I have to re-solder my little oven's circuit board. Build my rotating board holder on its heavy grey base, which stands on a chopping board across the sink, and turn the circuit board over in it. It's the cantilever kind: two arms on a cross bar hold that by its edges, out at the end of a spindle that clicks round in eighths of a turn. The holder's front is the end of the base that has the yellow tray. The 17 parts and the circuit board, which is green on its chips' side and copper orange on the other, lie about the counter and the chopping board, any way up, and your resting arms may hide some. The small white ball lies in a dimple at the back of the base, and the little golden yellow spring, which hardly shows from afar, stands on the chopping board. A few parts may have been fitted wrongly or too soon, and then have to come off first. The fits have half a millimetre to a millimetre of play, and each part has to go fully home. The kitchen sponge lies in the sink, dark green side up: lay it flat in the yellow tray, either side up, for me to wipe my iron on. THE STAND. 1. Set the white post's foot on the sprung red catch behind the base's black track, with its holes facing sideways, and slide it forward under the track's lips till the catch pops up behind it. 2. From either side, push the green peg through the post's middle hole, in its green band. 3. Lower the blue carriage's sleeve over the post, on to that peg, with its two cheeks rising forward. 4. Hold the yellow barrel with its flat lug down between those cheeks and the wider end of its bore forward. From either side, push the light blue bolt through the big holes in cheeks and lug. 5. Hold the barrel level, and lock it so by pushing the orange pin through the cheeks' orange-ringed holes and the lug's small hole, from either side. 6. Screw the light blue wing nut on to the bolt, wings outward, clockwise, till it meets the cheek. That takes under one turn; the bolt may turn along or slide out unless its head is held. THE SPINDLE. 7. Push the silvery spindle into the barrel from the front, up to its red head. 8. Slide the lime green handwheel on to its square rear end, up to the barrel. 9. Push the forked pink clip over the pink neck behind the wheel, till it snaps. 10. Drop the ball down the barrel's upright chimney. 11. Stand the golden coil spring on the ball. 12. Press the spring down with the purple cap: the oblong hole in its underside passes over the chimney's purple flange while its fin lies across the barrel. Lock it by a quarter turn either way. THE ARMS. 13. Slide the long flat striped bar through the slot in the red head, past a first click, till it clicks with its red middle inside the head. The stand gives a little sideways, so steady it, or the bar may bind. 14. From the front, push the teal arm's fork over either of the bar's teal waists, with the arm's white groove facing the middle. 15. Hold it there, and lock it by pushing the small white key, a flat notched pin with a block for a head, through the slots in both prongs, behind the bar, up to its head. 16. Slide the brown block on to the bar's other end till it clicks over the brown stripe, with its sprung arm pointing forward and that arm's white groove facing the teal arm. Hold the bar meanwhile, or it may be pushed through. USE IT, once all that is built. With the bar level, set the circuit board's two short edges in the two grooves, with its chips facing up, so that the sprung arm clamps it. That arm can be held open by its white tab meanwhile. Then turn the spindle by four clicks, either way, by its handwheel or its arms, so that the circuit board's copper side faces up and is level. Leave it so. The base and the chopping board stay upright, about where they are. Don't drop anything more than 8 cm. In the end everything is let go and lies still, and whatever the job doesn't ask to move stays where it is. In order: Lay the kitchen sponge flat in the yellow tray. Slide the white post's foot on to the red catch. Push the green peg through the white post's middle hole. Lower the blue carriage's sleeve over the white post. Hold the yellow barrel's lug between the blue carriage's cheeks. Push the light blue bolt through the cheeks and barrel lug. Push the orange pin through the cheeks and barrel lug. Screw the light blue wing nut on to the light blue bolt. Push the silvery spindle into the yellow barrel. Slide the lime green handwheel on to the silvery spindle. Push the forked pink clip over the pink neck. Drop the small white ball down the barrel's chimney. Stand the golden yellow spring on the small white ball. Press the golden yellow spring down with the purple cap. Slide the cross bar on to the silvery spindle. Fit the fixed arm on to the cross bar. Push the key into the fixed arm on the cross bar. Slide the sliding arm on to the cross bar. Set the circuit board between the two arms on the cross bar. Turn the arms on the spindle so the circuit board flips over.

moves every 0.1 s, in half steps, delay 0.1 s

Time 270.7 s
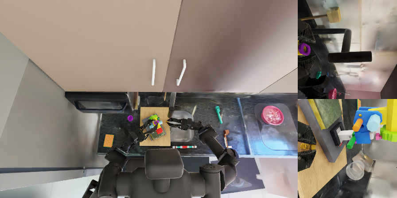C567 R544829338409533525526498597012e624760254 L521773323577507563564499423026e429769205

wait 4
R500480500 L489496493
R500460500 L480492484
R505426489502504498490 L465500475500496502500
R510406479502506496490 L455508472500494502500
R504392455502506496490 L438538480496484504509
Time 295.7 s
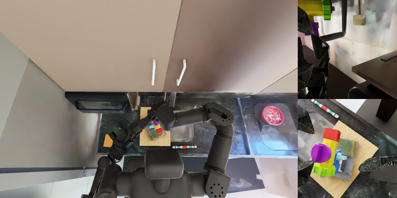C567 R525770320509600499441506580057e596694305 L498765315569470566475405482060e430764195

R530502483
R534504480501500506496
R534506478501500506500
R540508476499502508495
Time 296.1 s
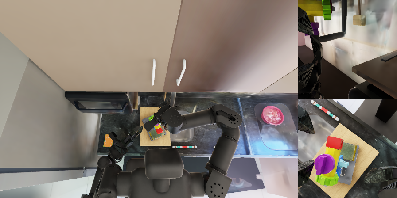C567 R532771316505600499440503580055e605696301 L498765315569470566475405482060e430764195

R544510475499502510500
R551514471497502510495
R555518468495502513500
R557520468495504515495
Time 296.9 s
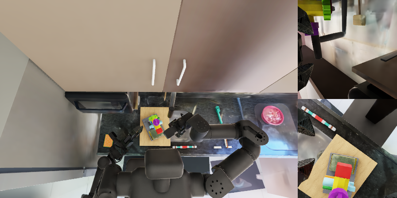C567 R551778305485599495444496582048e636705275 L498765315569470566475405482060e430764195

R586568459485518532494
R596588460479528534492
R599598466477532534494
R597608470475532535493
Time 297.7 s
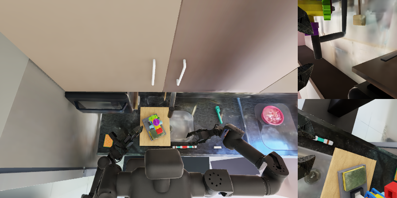C567 R583813295435575489478496598033e650712241 L498765315569470566475405482060e430764195

R603598469486528520500
R601584468489522515500
R597574464489518509500
R567550471492510505500e487552511
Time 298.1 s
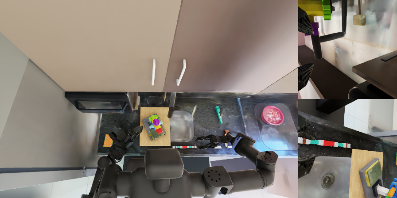C567 R602827291424565497496500600031e648719246 L498765315569470566475405482060e430764195

R546536473496504500500e490540499
R517518484
R507512487
hold
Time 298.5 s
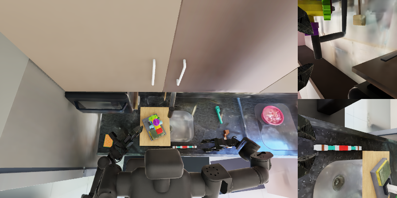C567 R608832288424565497498502600031e647725247 L498765315569470566475405482060e430764195

hold
hold
R480516500
R462530500
R457532494
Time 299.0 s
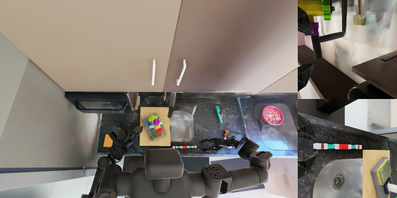C567 R605834289424565498499501600031e646726248 L498765315569470566475405482060e430764195

R461526494498500502500
R471522495
R475520492
R485512493
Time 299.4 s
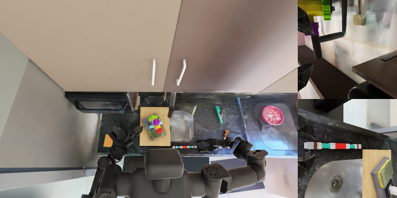C567 R599839288424565498499501600031e645729249 L498765315569470566475405482060e430764195

R493506495
R500502496500500500470
R500502496500500500470
R500502496500498500478
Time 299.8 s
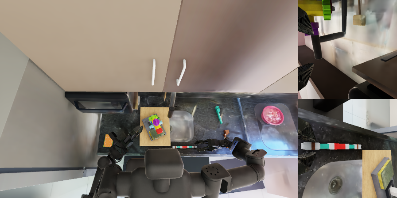C567 R598839288423564498499501600016e645730250 L498765315569470566475405482060e430764195

R500502498498498500486
R500502498498500500486
R500502500500500500486
hold
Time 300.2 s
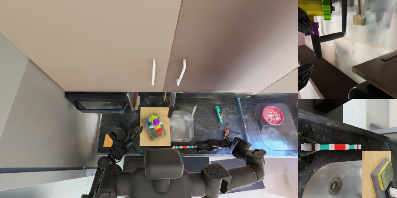C567 R598839288423564498498502600016e645730250 L498765315569470566475405482060e430764195

hold
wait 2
R500480500
R500458500
R501432506
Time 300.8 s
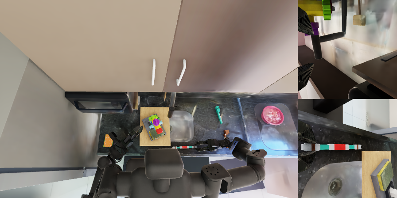C567 R598836287424564497498503600016e646726248 L498765315569470566475405482060e430764195

R499420514
R479414550502490500490
R462410584502480500490
R445402612504476504490
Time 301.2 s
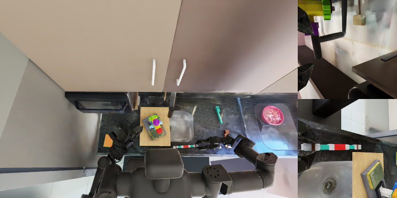C567 R595822293425565490491505599016e648719246 L498765315569470566475405482060e430764195

R447406610504476504490
R445408608504476502490
R444406606502478502490
R444404606502478504490e471522573
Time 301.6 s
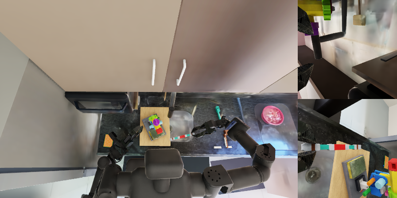C567 R586805312427564477475507597016e645720257 L498765315569470566475405482060e430764195

R448408606504476502490e460524580
R444424586502480502490
R445434570502482502490
R456456539502490502490
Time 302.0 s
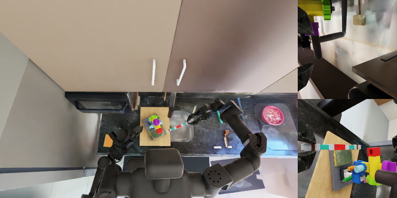C567 R576790328431564467461507592016e639722269 L498765315569470566475405482060e430764195

R463480512
R481496496
R496496496
hold
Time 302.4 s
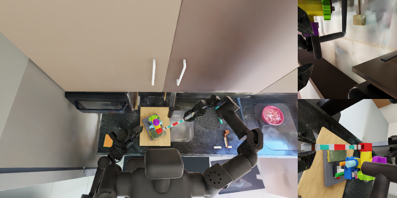C567 R572788330431564466460506592016e637722273 L498765315569470566475405482060e430764195

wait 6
R494496499
R487492495504500500490
R492494497
hold
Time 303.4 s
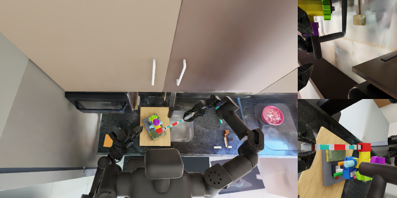C567 R570787329431565467460504592016e638722272 L498765315569470566475405482060e430764195

hold
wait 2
R496500500
R494500501
R492500499
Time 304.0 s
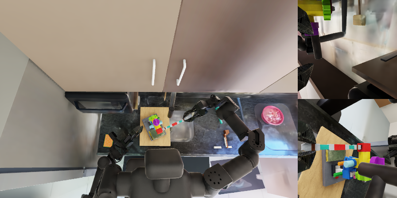C567 R570787329431565467460504592016e638721272 L498765315569470566475405482060e430764195

R492500499
R494500499
R494500497
R492500497
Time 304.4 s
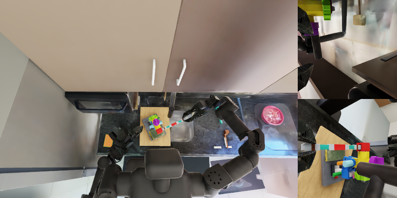C567 R569787329431565468461504592016e638721272 L498765315569470566475405482060e430764195

R492500497
R494500497
R494500497
R493502495
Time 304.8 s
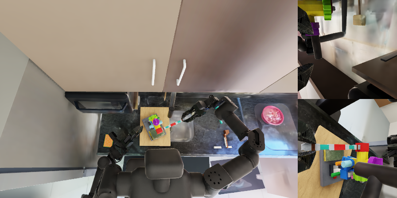C567 R567786328431565467460504592016e638721272 L498765315569470566475405482060e430764195

R491502495
R491502495
R494500497
R494500497
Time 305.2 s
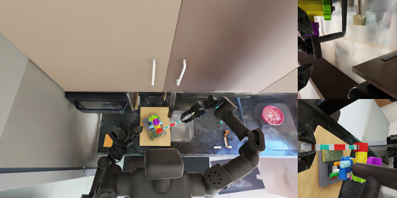C567 R566786328431565467460504592016e639721272 L498765315569470566475405482060e430764195

R494500497
R494502497
R494502497
R491502495
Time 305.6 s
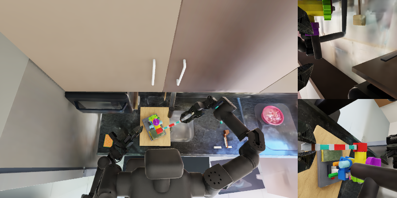C567 R565786327431565468460504592016e639721271 L498765315569470566475405482060e430764195

R491500495
R494500497
R494502497
R491502495
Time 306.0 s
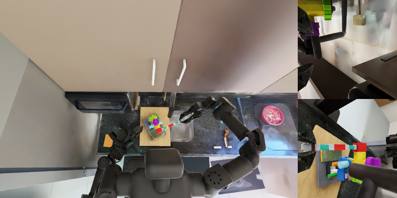C567 R564786327431565468461504592016e639721271 L498765315569470566475405482060e430764195

R489502493
R489502495
R491502495
R489500495
